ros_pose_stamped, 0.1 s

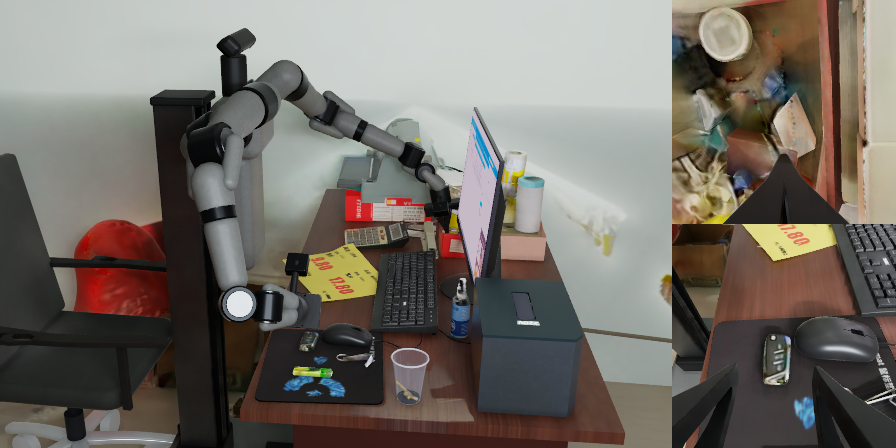R 183 -355 118, 7 88 -47, 100 -8 0, 47. L 510 340 36, 22 -13 -97, -97 4 -23, 0. Camera 381 -1758 823, -9 94 -34, 100 9 0
right_pose: {position: {x: 0.1834, y: -0.3555, z: 0.1177}, orientation: {x: -0.629, y: -0.581, z: -0.378, w: 0.352}}
right_gripper: {position: 0.0471}
left_pose: {position: {x: 0.5102, y: 0.3401, z: 0.0363}, orientation: {x: -0.680, y: 0.721, z: -0.124, w: 0.035}}
left_gripper: {position: 0.0000}

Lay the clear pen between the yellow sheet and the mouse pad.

right_gripper: {position: 0.0481}
left_pose: {position: {x: 0.5112, y: 0.3635, z: 0.0774}, orientation: {x: -0.629, y: 0.774, z: -0.056, w: 0.046}}
